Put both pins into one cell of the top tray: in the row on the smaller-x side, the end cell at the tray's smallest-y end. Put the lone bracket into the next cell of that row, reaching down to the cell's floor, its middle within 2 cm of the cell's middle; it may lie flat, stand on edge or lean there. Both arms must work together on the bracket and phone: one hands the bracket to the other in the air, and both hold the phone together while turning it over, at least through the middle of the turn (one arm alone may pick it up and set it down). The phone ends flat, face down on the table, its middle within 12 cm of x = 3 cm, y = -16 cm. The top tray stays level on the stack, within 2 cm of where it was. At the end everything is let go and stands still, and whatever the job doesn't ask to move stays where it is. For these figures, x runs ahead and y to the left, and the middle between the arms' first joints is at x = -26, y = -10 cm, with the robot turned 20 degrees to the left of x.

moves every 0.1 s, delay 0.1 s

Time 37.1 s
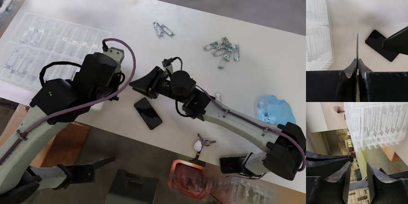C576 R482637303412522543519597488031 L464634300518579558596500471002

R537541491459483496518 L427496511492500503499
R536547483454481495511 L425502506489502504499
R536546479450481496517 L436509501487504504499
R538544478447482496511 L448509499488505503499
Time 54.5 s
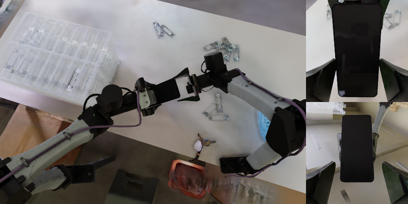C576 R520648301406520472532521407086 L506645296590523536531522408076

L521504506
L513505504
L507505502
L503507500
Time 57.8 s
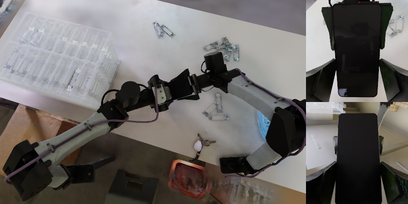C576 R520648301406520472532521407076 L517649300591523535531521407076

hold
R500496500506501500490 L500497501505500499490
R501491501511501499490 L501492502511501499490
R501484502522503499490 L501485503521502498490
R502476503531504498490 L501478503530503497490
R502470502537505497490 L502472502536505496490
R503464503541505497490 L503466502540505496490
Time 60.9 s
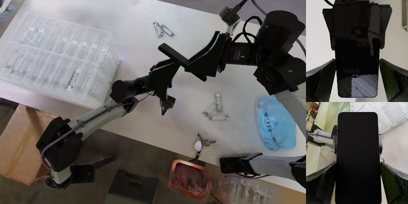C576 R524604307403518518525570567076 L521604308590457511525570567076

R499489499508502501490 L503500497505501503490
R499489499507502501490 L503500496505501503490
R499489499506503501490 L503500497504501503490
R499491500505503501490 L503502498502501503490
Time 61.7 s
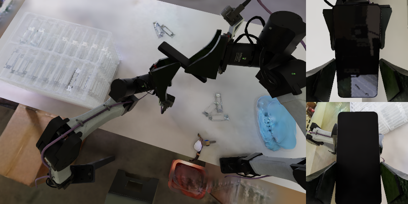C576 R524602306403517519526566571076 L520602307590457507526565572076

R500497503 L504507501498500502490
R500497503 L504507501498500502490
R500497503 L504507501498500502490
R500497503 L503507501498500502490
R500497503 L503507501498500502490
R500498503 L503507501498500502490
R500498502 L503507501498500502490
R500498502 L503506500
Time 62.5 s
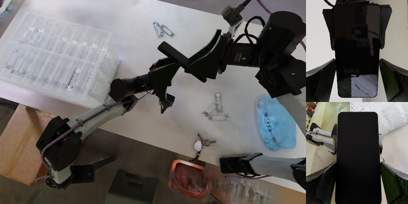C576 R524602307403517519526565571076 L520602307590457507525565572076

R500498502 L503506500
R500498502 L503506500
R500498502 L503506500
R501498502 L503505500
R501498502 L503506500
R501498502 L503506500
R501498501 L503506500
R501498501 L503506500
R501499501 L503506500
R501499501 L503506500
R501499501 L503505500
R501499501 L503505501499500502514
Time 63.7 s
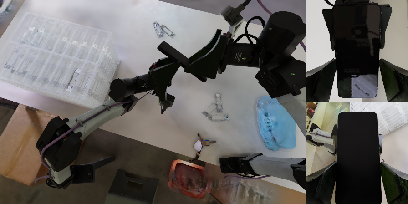C576 R524602307403517520526565571076 L520602307590457508525565572076

R501499501 L503505501499500502512
L502505500499500501511
R499498490502493500490 L492489502500500496500
R497498484502488501490 L485480507502498492500
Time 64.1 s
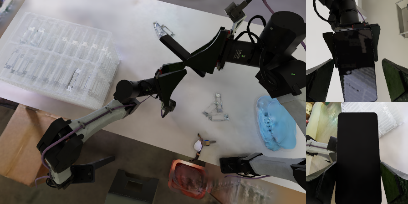C576 R525602312407518531535566567076 L526609305594466506521569569086

R497498482502488501490 L483479508502498492500
R497497482502488501490 L484480507502498492500
R497498483501488501490 L486480505503498492500
R497498484500489501490 L491482501503499493500
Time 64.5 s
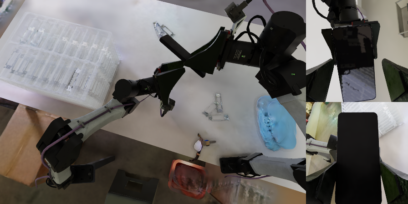C576 R524602311406518529534565568076 L524608307593464507521569569086

R498498487499491501490 L484491497503499495500
R499499490499494501490 L476501496502499496500
R511499491498496500490 L464512497493499499500
R524499492498498500490 L455515496484500501500
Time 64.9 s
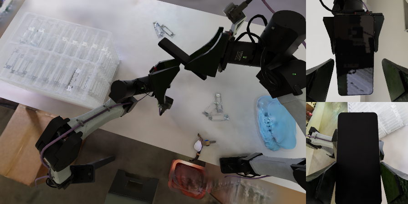C576 R524601308404516523527564572076 L519608307591460507524568569086

R541509485500499497490 L461496493476501500500
R555519480503500495490 L471475491471502497500
R550547472506500490490 L480471492466501497500
R537570469509498486490 L485487498459500500500
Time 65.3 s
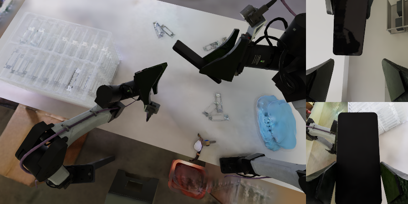C576 R536601304404516523528560575076 L508608307591463516524581553086

R524590470510497483490 L487507501455499503500
R519598474512498481490 L490521501454499504500
R511598477516498480490 L491527499458499505500
R506596481520499478490 L491526497462499505500
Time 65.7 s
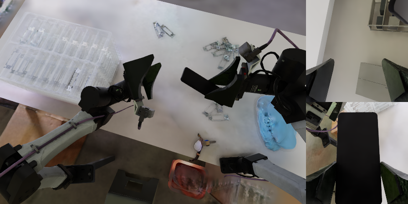C576 R544624293407527523534547582076 L502602306590468528526594522086

R493590485524498478490 L493524497470499505500
R485587490527498477490 L494521495476499504500
R484581498526499480490 L497520495483499504500
R486575505524501482490 L499518495489499504500
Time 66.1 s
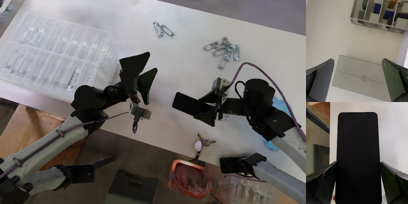C576 R541653282412544520534525591076 L500604306590477537525597498086

R492565513520504488490 L500514493493500503500
R495562515515505492490 L500511492495500503500
R500555515511506495490 L499509492497501503500
R500548513508505498490 L499508491497501503500
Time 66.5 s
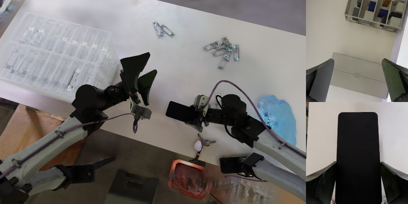C576 R538674281418552525533508594076 L500607307590481539524597492086

R500539512507504500490 L499504492
R499535509506503501490 L500501494
R500530507506503501490 L500500497
R501527505505503501490
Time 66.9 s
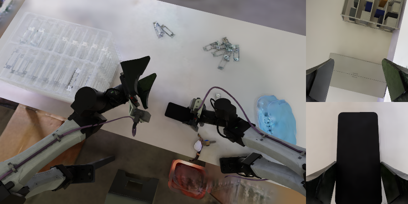C576 R538687283419552527535505594076 L500608305591483538522597490086

R502523504504503500490 L500502501
R502522503504503500490
R503520501503503499490
R505520499502503499490
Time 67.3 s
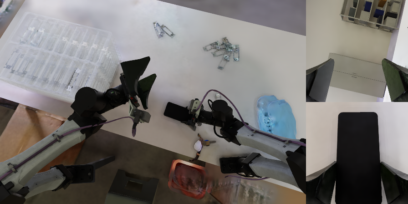C576 R537692284419550529535503594076 L500608305591484538522597489086

R505519498501502498490
R506520498
R506518497500502498490
R507515496500502498490
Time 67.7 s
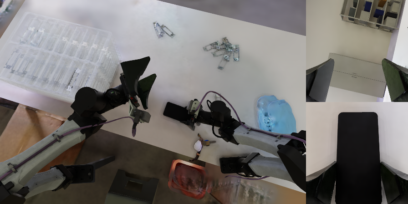C576 R537694285418550529535502594076 L500608305591484538522597489086

R507512496500503498490
R507512496500503498490
R507513495499503498490
R508514495499503497490
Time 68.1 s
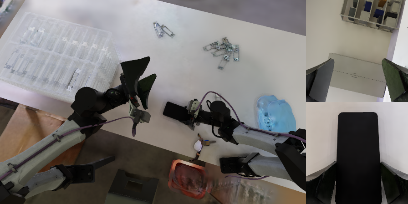C576 R537694285418549530535501594076 L500608305591484538522597489086

R507513495499502497490
R504507498
R504507498498502498490
R504507497498501498490
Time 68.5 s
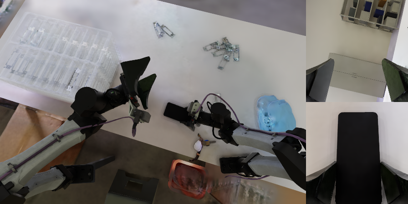C576 R537696285418548531535499594076 L500608305591484538522597489086

R504507497497501498490
R504507497498501498490
R504507497497501497490
R504507497498501497490
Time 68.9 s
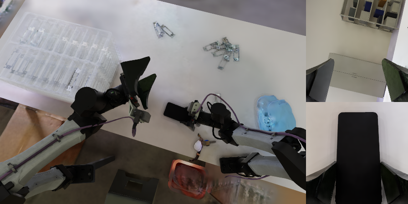C576 R537696285418548532536500593076 L500608305591484538522597489086

R503507497498500497490
R503507497498500497490
R503506497498500497490
R503506497498500498514
R503506497498500498511
R503506497498500498510
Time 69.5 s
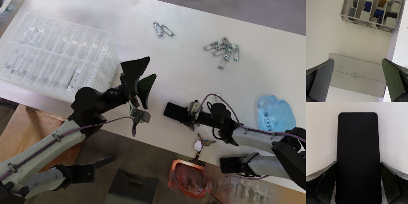C576 R537696285419548532537499593081 L500608305591484538522597489086

R503506495497499498500
R503507495497499498500
R503507495497499498500
R502506495497499498500
R502506495497499498500
R502505496498499498500
R501495497498499498500
R500484498498499498500
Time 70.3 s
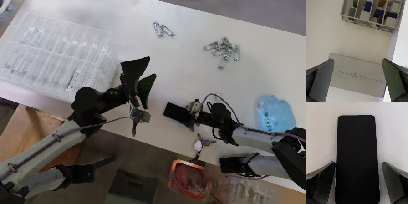C576 R537696285419548533537499593086 L500608305591484538522597489086

R505465494
R508446492
R513434488502500503500
R517429487505500505500
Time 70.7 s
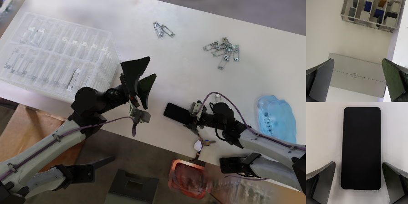C576 R541691280422556529537502593086 L500608305591484538522597489086

R520440485504500505500
R520449485502500504500
R514458490502499505500
R507460494503499506500
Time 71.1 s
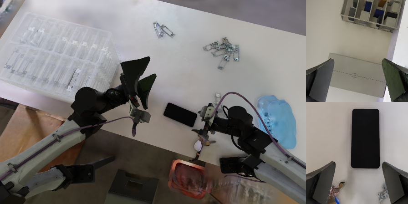C576 R549678274423556530538502593086 L500608305591484538522597489086

R500465500505498507500
R495466505507498508500
R492466510508499510500
R490464512509499511500
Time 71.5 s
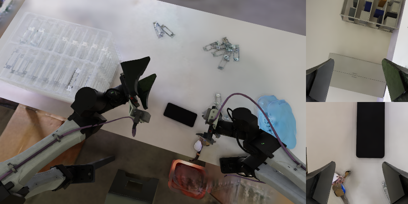C576 R552678270425561527537505593086 L500608305591484538522597489086

R489463514510499511500
R488462514511499511500
R489466513510499510500
R492477510507499508500
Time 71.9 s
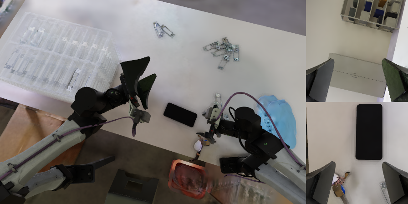C576 R551673271423557528537504593086 L499608305591484538522597489086

R494487507505500505500
R496493505503500503500
R497495504502500502500
R498497502
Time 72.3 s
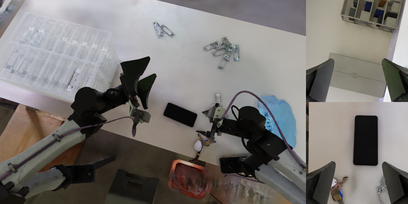C576 R550669273420552530536501593086 L500608305591484538522597489086

hold
hold
hold
hold
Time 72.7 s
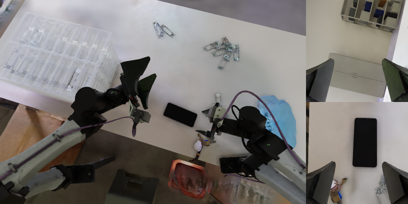C576 R550668273419550531536501593086 L500608305591484538522597489086

hold
hold
R500502500
hold
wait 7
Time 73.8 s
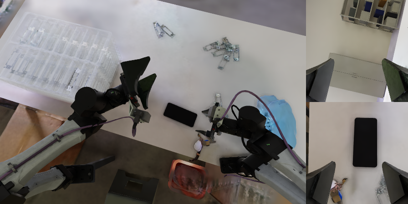C576 R549669273419551530536501593086 L500608305591484538522597489086

hold
hold
hold
hold
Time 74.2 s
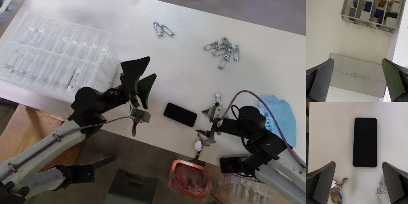C576 R549669273419551530536501593086 L500608305591484538522597489086

done
